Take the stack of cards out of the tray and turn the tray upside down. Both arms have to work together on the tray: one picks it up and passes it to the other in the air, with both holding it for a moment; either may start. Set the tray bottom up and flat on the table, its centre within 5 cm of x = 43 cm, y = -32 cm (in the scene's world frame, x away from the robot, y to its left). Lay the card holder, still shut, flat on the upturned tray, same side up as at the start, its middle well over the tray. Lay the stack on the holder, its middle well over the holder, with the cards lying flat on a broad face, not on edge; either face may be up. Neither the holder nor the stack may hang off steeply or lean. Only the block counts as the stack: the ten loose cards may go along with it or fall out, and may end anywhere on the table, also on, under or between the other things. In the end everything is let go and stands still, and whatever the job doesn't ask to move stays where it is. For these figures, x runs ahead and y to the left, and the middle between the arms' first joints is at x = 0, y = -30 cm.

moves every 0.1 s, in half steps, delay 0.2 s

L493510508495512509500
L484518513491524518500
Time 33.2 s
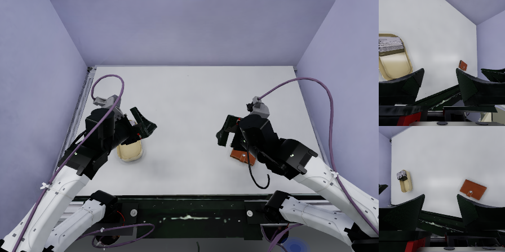C560 R535659336475560576593535503087 L463659342538551577583445496086

L478526519486536527500
L480520520486544531500
L485514516489552530500
L488512510491556531500
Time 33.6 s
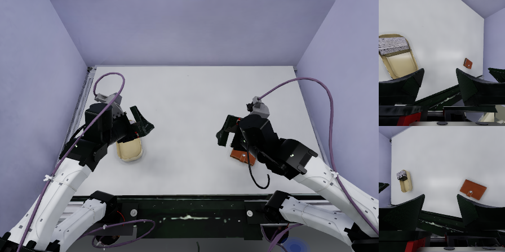C560 R535659336475560576593535503087 L459665346538562569588453494086

L486508510491556529500
L483514511489556530500
L481518510489554530500
L479520509487554529500
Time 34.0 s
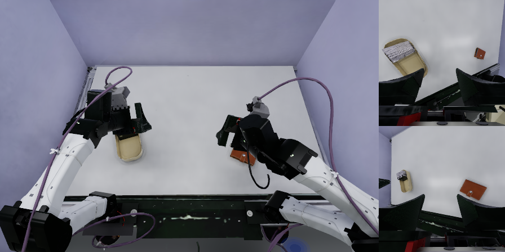C560 R535659336475560576593535503087 L456669349542573554591464478086

L478520509487554529495
L476518508487552529495
L473520509485552529495
L472520507484550530500
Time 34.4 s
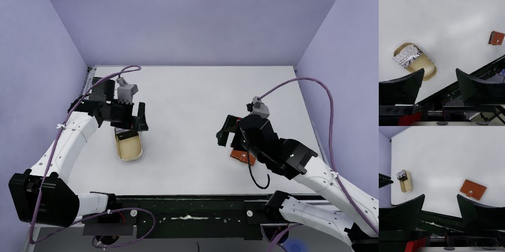C560 R535659336475560576593535503087 L452674352540583538588476460082

L469522508484550530500
L463524508484548532500
L461524507483548534500
L461524507480548535500
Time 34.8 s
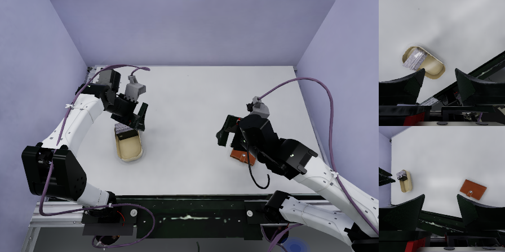C560 R535659336475560576593535503087 L449678355536590523580483442081

L461524507480548535500
L462524505480548535500
L464524504478548535500
L465522502478550535500
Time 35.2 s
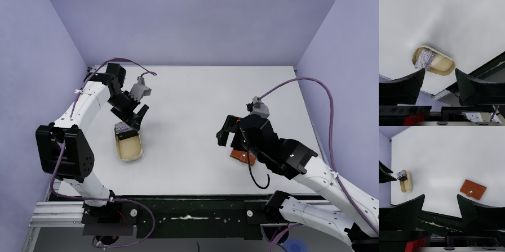C560 R535659336475560576593535503087 L443683358525596510569489429081

L464520504478550537495
L463520503478548537495
L463516501478546535500
L466514500480542531500
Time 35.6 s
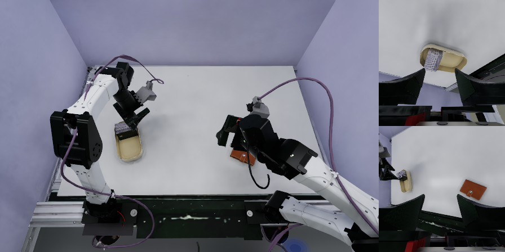C560 R535659336475560576593535503087 L438688362510599499554493416077

L469510497481536527500
L477502493484526520500
L481498493485522518500
L481498493485522516500
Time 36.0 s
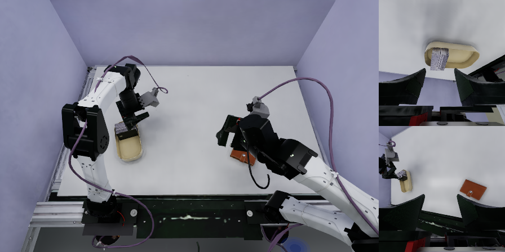C560 R535659336475560576593535503087 L434691364497600492540494409077

L483500494485522518500
L483504494485524518500
L484504492485522518500
L486498491487516512500
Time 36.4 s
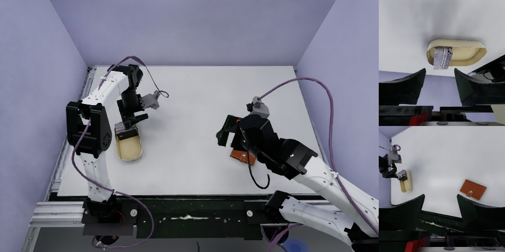C560 R535659336475560576593535503087 L432692365491599490534493406077

L489492489488512508500
L493490489489508507500
L494490487490506505500
L495492485490506505500
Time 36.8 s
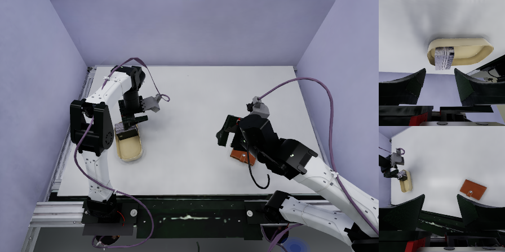C560 R535659336475560576593535503087 L431693366487598489529493405077

L496494483490504505500
L497494486492504504500
L500496489495502502500
L500496494
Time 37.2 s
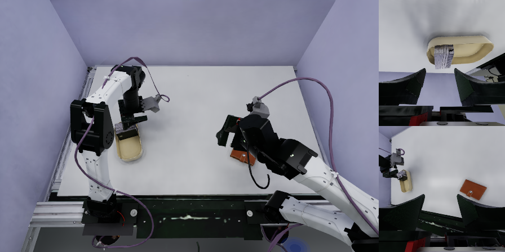C560 R535659336475560576593535503087 L431693365485598486528491404077

hold
hold
hold
hold
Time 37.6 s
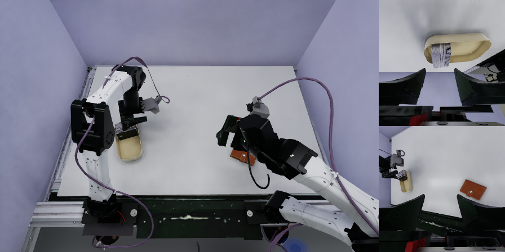C560 R535659336475560576593535503087 L431692364485598485527489404077

hold
L497516497
L496532494
L493550491
L491558490
L492554499
L492548504507500498500
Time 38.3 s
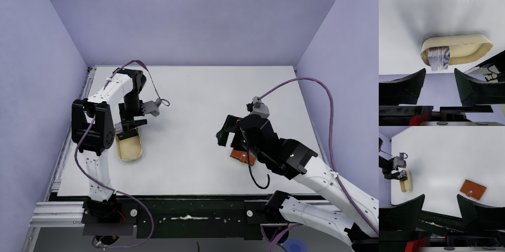C560 R535659336475560576593535503087 L430698361484597482527486405077

L495538509509500499500
L493532506507500498500
L493522506506500500460
L494516504504498500460
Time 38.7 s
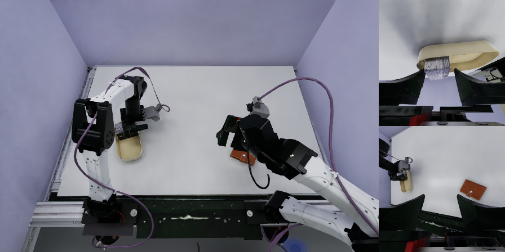C560 R535659336475560576593535503087 L430703361484597483526487404077

L493510502504498500460
L494510500503498499480
L494510500503498499480
L496510500503498499479
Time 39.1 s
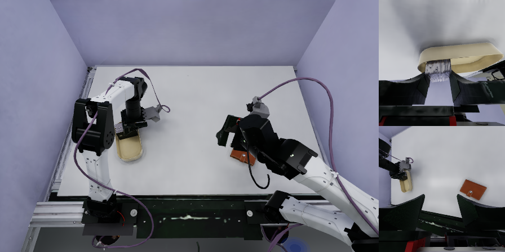C560 R535659336475560576593535503087 L430704361484597484526488404046

L496510500
L496510500
L496486500
L496462500
R486506503498498499500 L496432500
R473512505 L496404500
R466516506498496499500 L494394498
R447516510499494502493 L487396489
R434516518499494504493 L480402480
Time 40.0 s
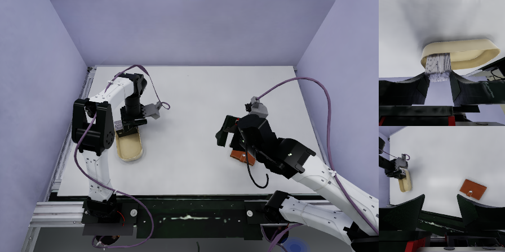C560 R533662336475562574594533504087 L430697364484598485526490404047

R417518522500494506490 L474416478508492490490
R405518526500492506495 L472428479519486477490
R423500524505496510500 L477442481521486478490
R419490527506496513495 L480452484526486471490
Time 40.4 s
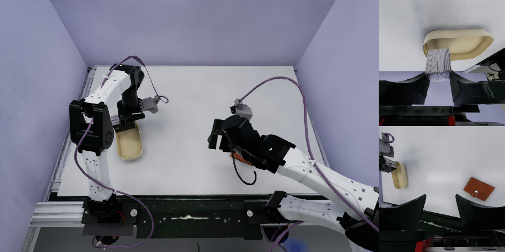C560 R524670337475568569596528507076 L428689363486598486528490404047

R415490528505496515495 L489466496532486467490
R423488524506496513500 L497480501526488469490
R417498522504494512494 L490478505532486467490
R413502521502494511495 L489474513537484465490
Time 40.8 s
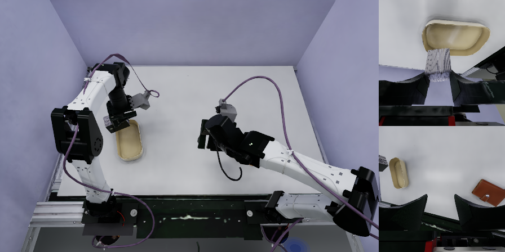C560 R514673340473569567596528510072 L424686359498600493535494406047

R422492520504494512500 L494476511533488468490
R414500519502494511495 L491472512539486465490
R410504518500492511495 L491472518542486462490
R421496517502494511500 L497478518538490467490
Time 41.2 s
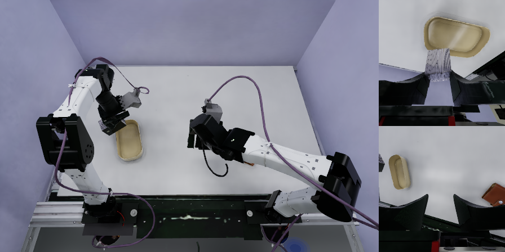C560 R506678342472571565596527512066 L420685359510599503542499409047

R413502516500492511495 L489476519540488466490
R411506516498492510495 L488478526544488463490
R420498515500492511500 L495478524540490466490
R413506515498492510494 L489476524543488465490
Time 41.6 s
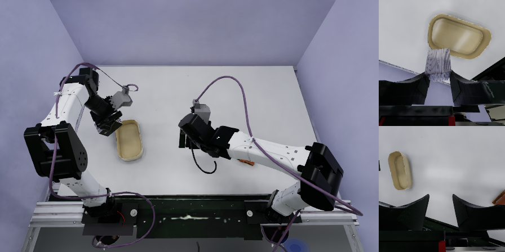C560 R496682344470572562595526515059 L417686357522596515549502413047

R414510513498492510495 L491474529548490464490
R420502513498492510500 L500474530542494467490
R414508513498492510495 L496470528545490466490
R413512510497490507495 L499466536549490465490
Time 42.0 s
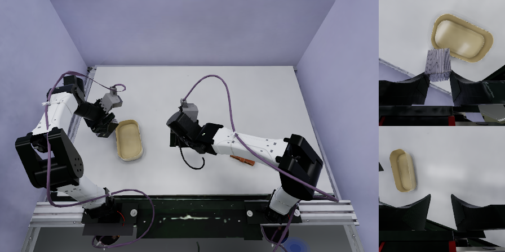C560 R486686347468574559595527518054 L413688356532591527558504419047

R422504509499492508500 L505466532546492468490
R417512510497490507494 L501464530549490467490
R416516507496490505495 L499460536552488464490
R426508509498492506500 L504462534549492467490
